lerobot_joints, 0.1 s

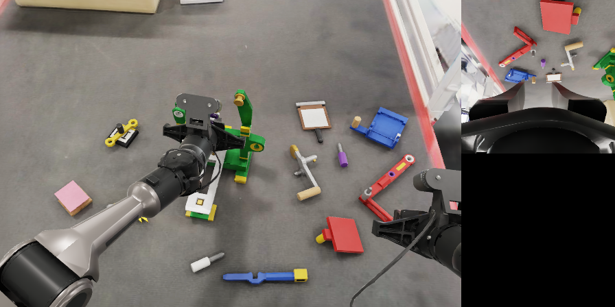R joints -2 60 -52 1 48 0, 278 -313 229, 60 0 -80, 3 100 2, 33. L joints -35 123 -93 69 21 -80, 530 20 159, 86 -18 -48, 20 98 0, 22. Camera 22 -23 795, 56 0 -83, 1 -100 0
{"right_j1.pos": -2.3, "right_j2.pos": 60.1, "right_j3.pos": -51.9, "right_j4.pos": 0.5, "right_j5.pos": 48.3, "right_j6.pos": -0.3, "right_grip.pos": 38, "left_j1.pos": -34.9, "left_j2.pos": 122.7, "left_j3.pos": -92.6, "left_j4.pos": 68.6, "left_j5.pos": 20.8, "left_j6.pos": -80.2, "left_grip.pos": 26}

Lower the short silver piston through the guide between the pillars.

{"right_j1.pos": -2.3, "right_j2.pos": 60.1, "right_j3.pos": -51.9, "right_j4.pos": 0.5, "right_j5.pos": 48.3, "right_j6.pos": -0.3, "right_grip.pos": 38, "left_j1.pos": -35.1, "left_j2.pos": 123.0, "left_j3.pos": -92.2, "left_j4.pos": 69.5, "left_j5.pos": 21.7, "left_j6.pos": -81.8, "left_grip.pos": 0}
